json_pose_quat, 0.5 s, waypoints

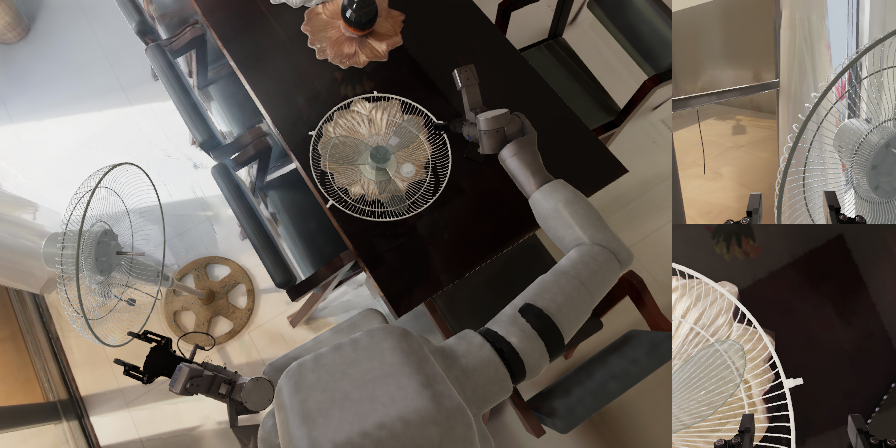R 496 -570 128, 57 -17 -80, -24 -97 4, 69. L 310 330 287, 74 66 14, 66 -75 0, 45. Camera 90 2 1136, 28 -15 -95, -48 -88 0
{"right": {"position": [0.496, -0.570, 0.128], "rotation": [0.054, 0.944, -0.108, 0.308], "gripper": 0.069}, "left": {"position": [0.310, 0.330, 0.287], "rotation": [0.268, -0.615, -0.232, -0.704], "gripper": 0.045}}

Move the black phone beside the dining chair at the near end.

{"right": {"position": [0.456, -0.679, 0.049], "rotation": [0.134, 0.859, -0.410, 0.277], "gripper": 0.070}, "left": {"rotation": [0.267, -0.616, -0.233, -0.704]}}
